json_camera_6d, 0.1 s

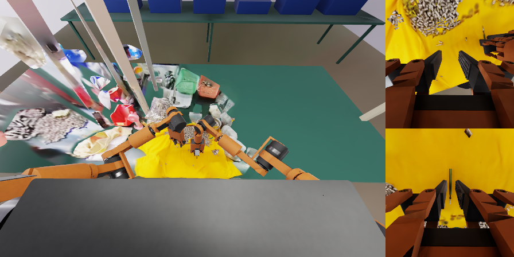R 28 175 910, 0 53 85, -100 -1 0, 17. L -92 102 846, 0 54 84, 90 38 -24, 34. Base. Camera 878, 0 -54 -84
{"right": {"position": [0.028, 0.175, 0.910], "rotation": [-0.008, 0.846, -0.532, -1.000, -0.008, 0.002], "gripper": 0.017}, "left": {"position": [-0.092, 0.102, 0.846], "rotation": [0.446, -0.754, 0.482, 0.895, 0.377, -0.238], "gripper": 0.034}, "base": [0.000, 0.000, 0.000]}

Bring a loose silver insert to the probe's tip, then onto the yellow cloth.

{"right": {"position": [0.029, 0.176, 0.909], "rotation": [-0.008, 0.844, -0.536, -1.000, -0.007, 0.005], "gripper": 0.019}, "left": {"position": [-0.092, 0.102, 0.846], "rotation": [0.445, -0.754, 0.482, 0.895, 0.377, -0.237], "gripper": 0.035}, "base": [0.000, 0.000, 0.000]}
